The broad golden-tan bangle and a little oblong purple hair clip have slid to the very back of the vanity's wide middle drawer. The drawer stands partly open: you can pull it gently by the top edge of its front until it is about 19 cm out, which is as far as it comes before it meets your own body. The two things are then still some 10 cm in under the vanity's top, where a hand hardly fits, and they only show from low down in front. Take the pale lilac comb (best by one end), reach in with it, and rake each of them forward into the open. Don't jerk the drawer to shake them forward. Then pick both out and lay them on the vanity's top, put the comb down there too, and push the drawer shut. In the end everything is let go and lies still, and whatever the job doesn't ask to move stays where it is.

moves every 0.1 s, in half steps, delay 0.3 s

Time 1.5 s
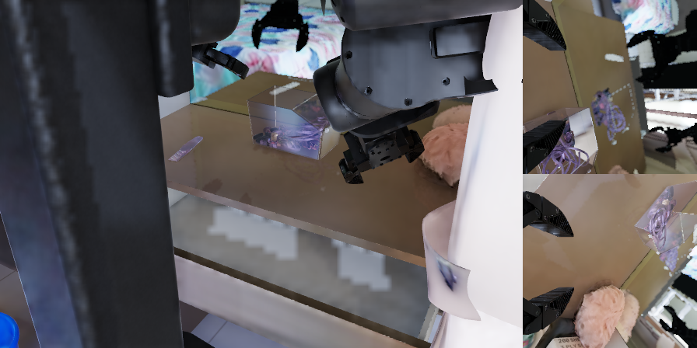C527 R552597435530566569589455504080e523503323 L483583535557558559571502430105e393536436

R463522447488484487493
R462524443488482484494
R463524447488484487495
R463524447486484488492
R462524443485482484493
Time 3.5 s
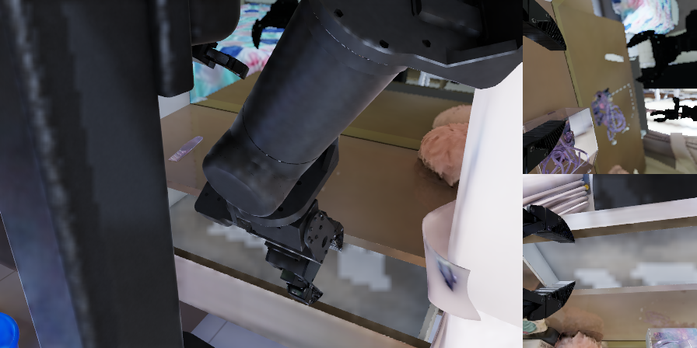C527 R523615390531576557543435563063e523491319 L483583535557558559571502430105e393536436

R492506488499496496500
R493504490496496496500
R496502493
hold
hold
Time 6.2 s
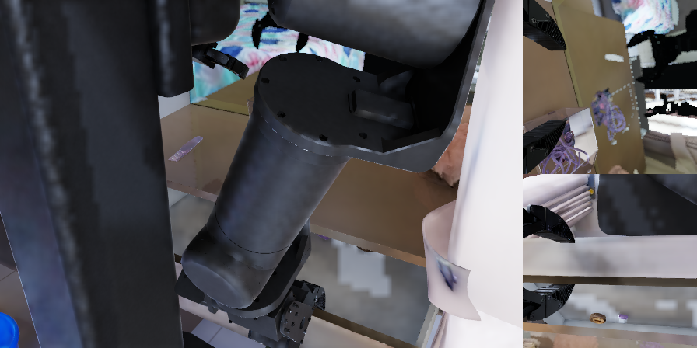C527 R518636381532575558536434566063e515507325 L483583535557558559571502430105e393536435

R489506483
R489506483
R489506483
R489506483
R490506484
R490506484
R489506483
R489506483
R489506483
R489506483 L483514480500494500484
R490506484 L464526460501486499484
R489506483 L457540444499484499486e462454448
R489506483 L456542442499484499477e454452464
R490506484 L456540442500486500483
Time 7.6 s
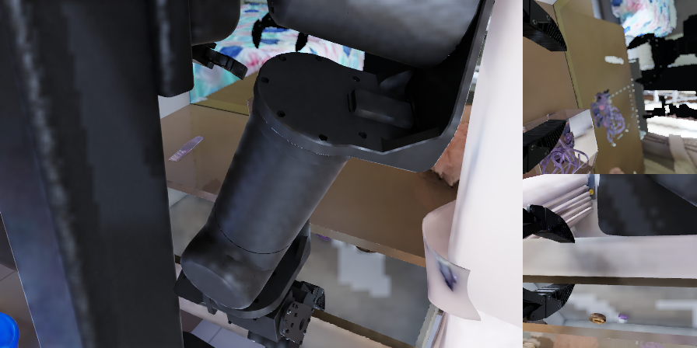C527 R518636381532575558536434566063e515507325 L481584533555556561573503432100e392534433

R489506483 L456542440497486500488
R489506483 L456540442497486500479e471460475
R490506484 L456540445499484499483e466464488
R489506483 L459540442500486500487
R489506483 L459540440499486499482
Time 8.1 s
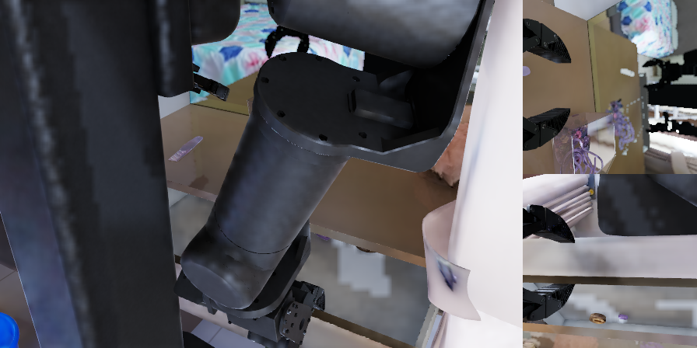C527 R518636381532575558536434566063e515507325 L470592521546555570583502444072e385524421

R489506483 L457538444499486499486e483476491
R489506483 L459536448500486500490e477484508
R490506484 L477524464499494501500
R490506484 L482522470497494500500
R489506483 L479516475501492499500e487498512
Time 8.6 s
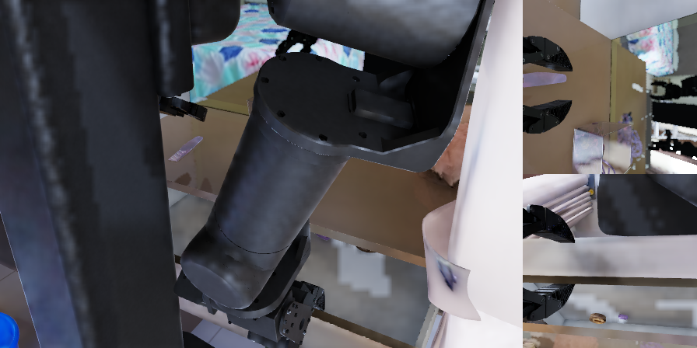C527 R518636381532575558536434566063e515507325 L459601508537553576590501456047e381517417

R489506483 L478520471500492500500e481498521
R490506484 L488516476499496499500
R490506484 L492510483
R489506483 L490510487500496500500
R489506483 L490510487e490504518
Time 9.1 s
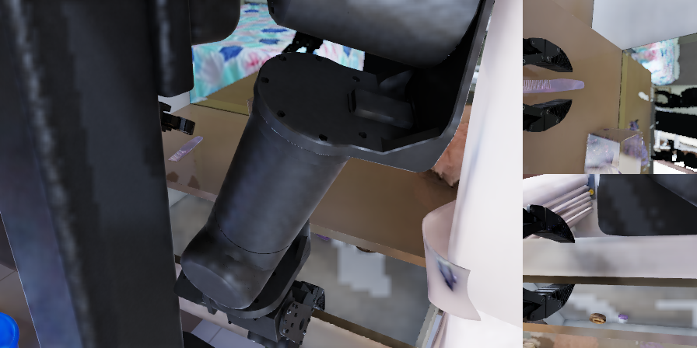C527 R518637381532575558536434566063e515507325 L453605501532553578593501462046e378516419

R490506484 L492508488500496500500e487504524
R490506484 L496506490
R489506483 L495506489499498499500
R489506483 L494504494
R490506484 L499502496
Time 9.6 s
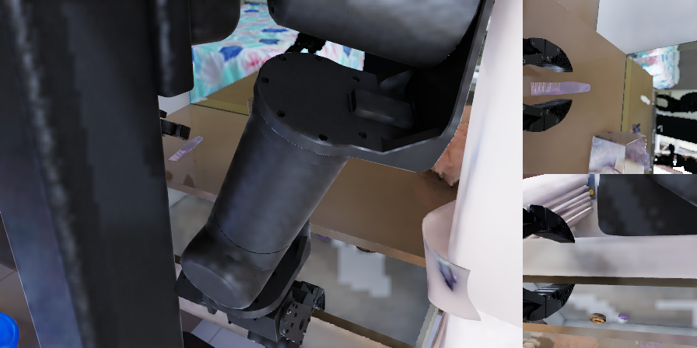C527 R518637381532575558536434566063e515507325 L451607498529553580594501465046e376516421

R490506484
R489506483 Le497502508
R489506483 Le497502508
R490506484
R490506484
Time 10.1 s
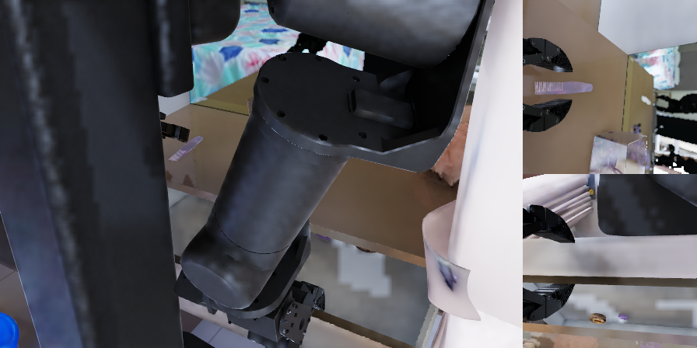C527 R518637381532575558536434566063e515507325 L450608497529553580594500466046e376516421

R489506483
R489506483
R490506484
R490506484
R489506483
R489506483
R490506484 L501516499500498500494
R490506484 L503530497501496501494
R489506483 L504530496500496500495
R489506483 L506524497e508520517
R490506484 L504520499e502518523
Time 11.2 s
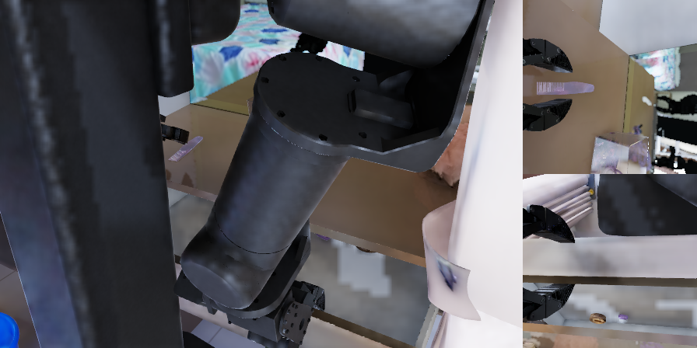C527 R518637381532575558536434566063e515507325 L450610497528553580594500467043e377517422

R490506484 L504516499501500501500
R489506483 L503514497
R489506483 L503514497
R490506484 L503514500e501514518
R490506484 L503514500e499514523
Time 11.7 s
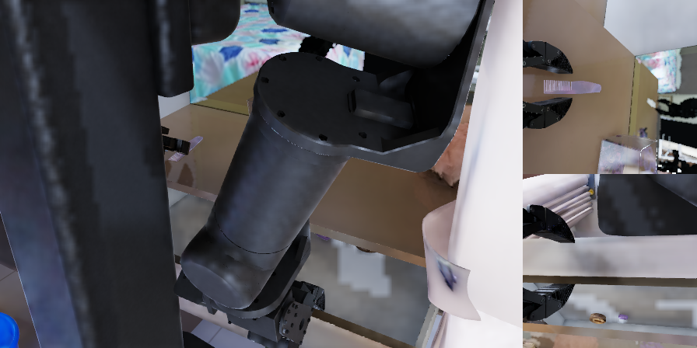C527 R518637381532575558536434566063e515507325 L451616496526553580595501468040e380522424

R489506483 L503508500500500500460
R489506483 L501504499499500499460
R490506484 L499504499500500500471
R490506484 L497504497499500501474
R489506483 L497504497499500501474
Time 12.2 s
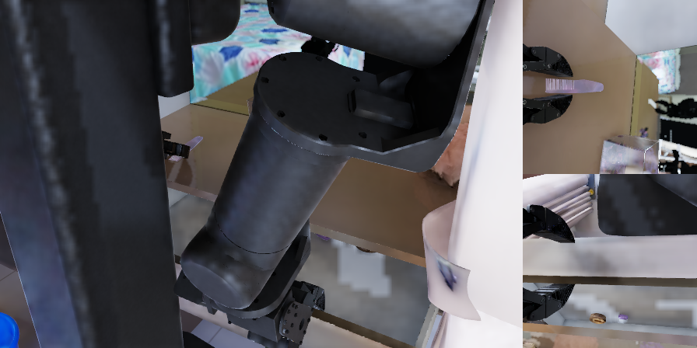C527 R518637381532575558536434566063e515507325 L452618497526552581595500469028e380524427

R489506483 L499504499499500501474
R490506484 L497504497
R490506484 L497504497
R489506483 L499504499
R490506484 L499504499
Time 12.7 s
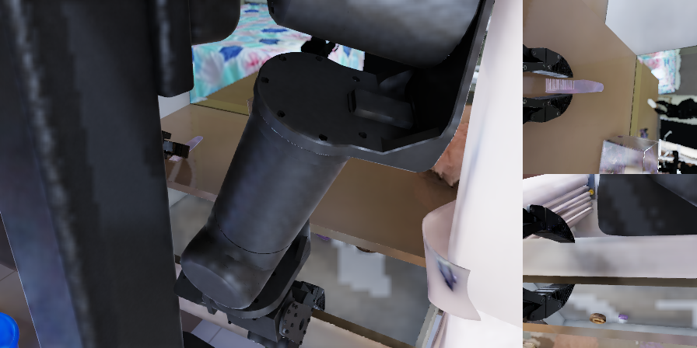C527 R518637381532575558536434566063e515506325 L452618497526552581595500469027e380524427

R490506484 L499504499
R489506483 L499504499
R490506484 L499504499
R490506484 L499504499
R490506484 L499504499
R490506484 L499504499
R490506484 L499504499
R489506483 L499504499
R490506484 L499504499
R496488496 L502478496500504500490
R503468509 L504452493500510500490
R501444507 L513454490501522499490
R503430503 L520470489501534499490
R496426498501498501500 L522486485500538500490
R494426506504498504500 L523488486501538499490
R488454534510496513500 L522490488501534499490
R484482559515494519500 L519492488501532499490
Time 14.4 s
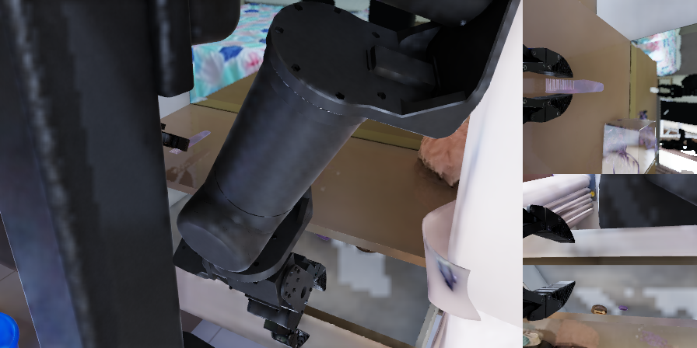C527 R517625382531577556537436567063e518499322 L454612494540554574588500452027e372518432

R490492562517496515500 L517492489501526499490
R491494563517496515500 L517492492501524499490
R486494569518494519500 L522492488500528497490
R489494563517494517500 L520492492503526497490
R489496563515494519500 L519492493503526497490
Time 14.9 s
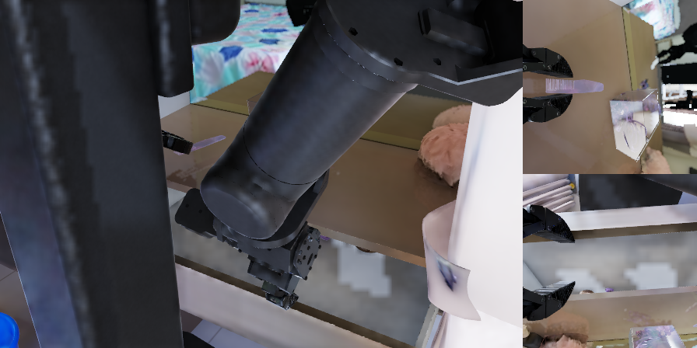C527 R513617392520573565543434561063e525494320 L458611490559554560571501429027e365514443

R484496568515492524500 L522490488500530497490
R492496552512494519500 L517490495501524499490
R493496551511494520494 L520490492501526499490
R487496559509494530494 L524492485500534497490
R493494565509492533493 L526490486503538497490
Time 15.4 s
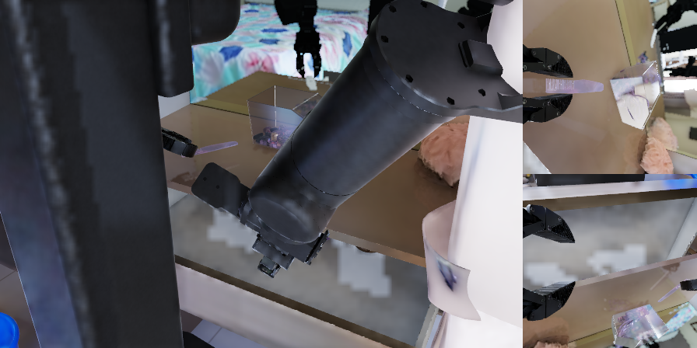C527 R509616409503565576553435554063e532500323 L461611487572554543551500414027e363512452

R496496559508492534500 L524490488503538497490
R497498552505492534495 L526492486500540497490
R497496549503492533500 L524492488501540499490
R499496545501492533494 L524492488503538497490e508504531
R499498542499492534500 L524492485503538497490e509508527
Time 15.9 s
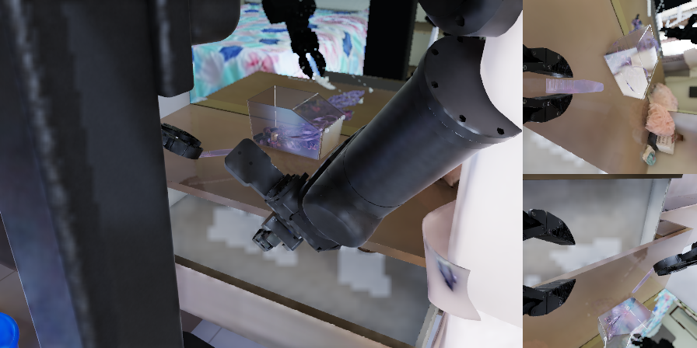C527 R505614422481558579568449553055e540507329 L466610482582554518522499402027e362511463

R499498540499494534494 L523492489503536497490
R499498540498494532500 L524492491501538499490
R496498540499492534500 L524492488501538499490
R498498541499492534500 L526492489503538497490
R499500540499494534500 L524494488503538497490
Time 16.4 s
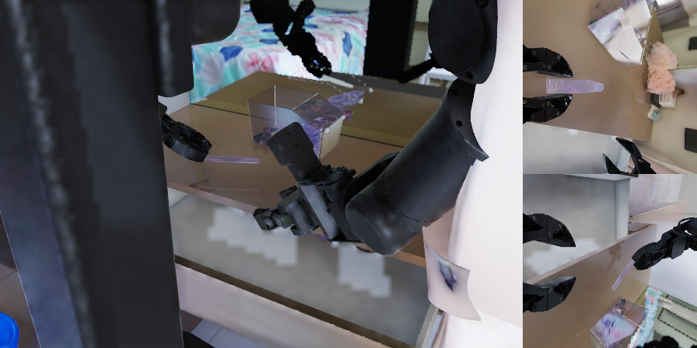C527 R503613433458548577577474558048e545516337 L471610477584553489487499401027e364512472

R498496541499494534500 L524492488502538496490
R499500525498496518500 L520492495502522496490
R503502511 L520492495502522496490
L519492482500534497490
L521490493502522496490
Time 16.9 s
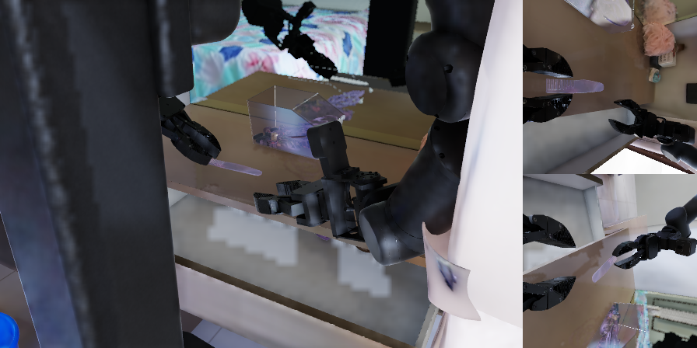C527 R502612442441534573578499563047e545526346 L475610473576553462456499410027e370517478

L520492498503518497490
L514494486501526499490
L520492492500524497490
L519494493500522497490
L516494490502524496490
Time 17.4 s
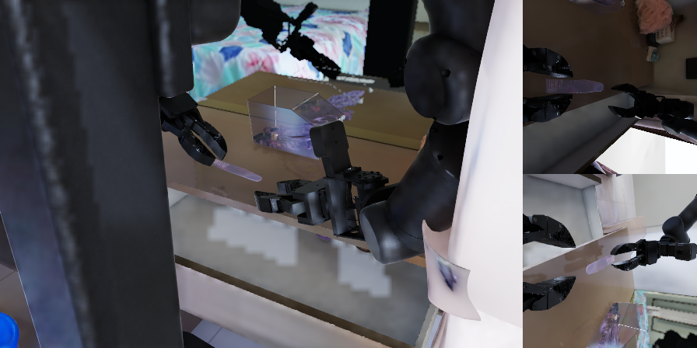C527 R502613442441534573578500563047e546527347 L478609470566553447437499422027e375521482

L517492489502524496490
L516494493500518497490
L511494497500508497490
L506496500
L503496497
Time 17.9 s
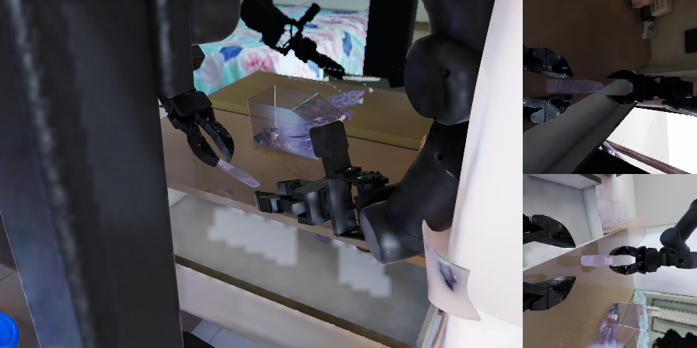C527 R502613442441534573578500563047e546527347 L480609468554553434423499436027e382526485

L503496497
L503496497
L501496499
L501498499
hold
hold
